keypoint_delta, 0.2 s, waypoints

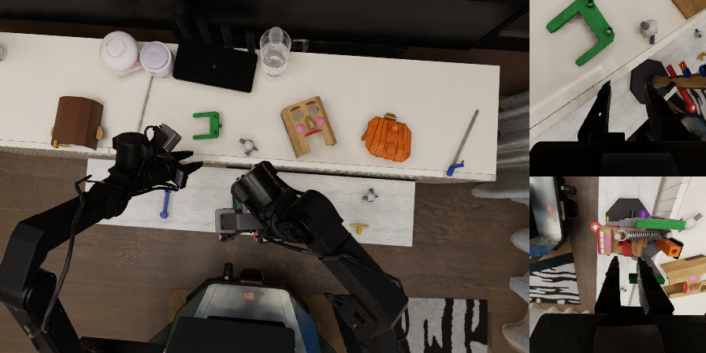R -14 680 -41, -26 97 -1, -4 0 100, 19. L -176 803 81, 62 72 32, 73 -37 -58, 40. Camera 870, -1 100 5, 100 1 0

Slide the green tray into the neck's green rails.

R500500500500500505500500496 L518499511489509516471511505
